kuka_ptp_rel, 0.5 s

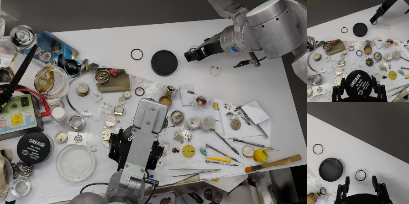R joints 48 25 -45 -65 70 68 -24, 578 -204 44, 36 10 -93, 26 -97 0, 55. L joints -35 36 59 -113 -81 51 43, 421 18 86, 52 -38 -77, -59 -80 0, 64. Camera 351 90 702, 21 -21 -96, -37 -92 12

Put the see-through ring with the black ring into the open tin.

R: PTP_REL {A1 2.87, A2 0.74, A3 -8.33, A4 4.22, A5 2.64, A6 -5.97, A7 2.98}
R: GRIP(54.9)
L: GRIP(23.4)
